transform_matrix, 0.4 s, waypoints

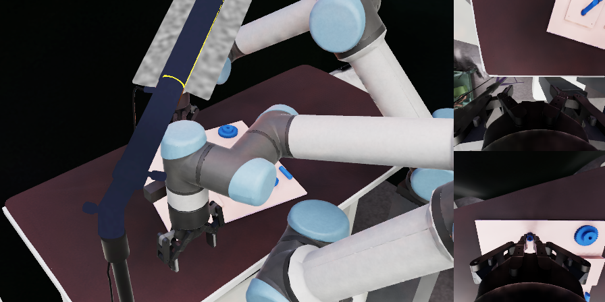R 612 141 53, 0 0 -100, -26 -97 0, 14. L 149 442 151, -1 -1 -100, 0 -100 1, 85. Camera -401 825 925, 60 -52 -61, -66 -76 -1
right matrix: 0.967 -0.255 0.004 0.612 -0.255 -0.967 -0.001 0.141 0.004 0.000 -1.000 0.053; gripper: 0.014
left matrix: 1.000 0.005 -0.008 0.149 0.005 -1.000 -0.012 0.442 -0.008 0.012 -1.000 0.151; gripper: 0.085

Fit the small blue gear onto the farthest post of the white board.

right matrix: 0.965 -0.261 0.004 0.612 -0.261 -0.965 0.002 0.140 0.004 -0.003 -1.000 0.048; gripper: 0.000
left matrix: 1.000 0.005 -0.008 0.149 0.005 -1.000 -0.012 0.442 -0.008 0.012 -1.000 0.150
